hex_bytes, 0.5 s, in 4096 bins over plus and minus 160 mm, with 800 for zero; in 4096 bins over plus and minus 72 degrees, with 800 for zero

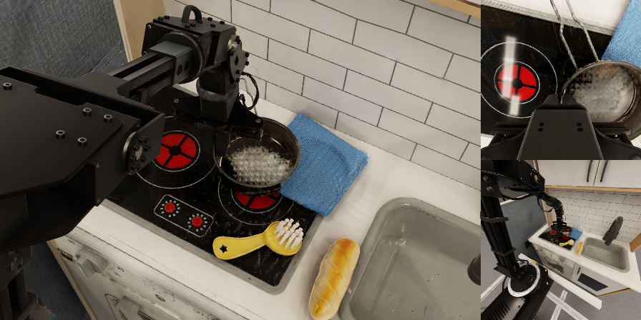R -25 549 398, 0 100 2, 96 1 -29, 6. Camera 598, 0 83 56, 100 0 0

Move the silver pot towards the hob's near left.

73F79A7A481A7F93FCFFF
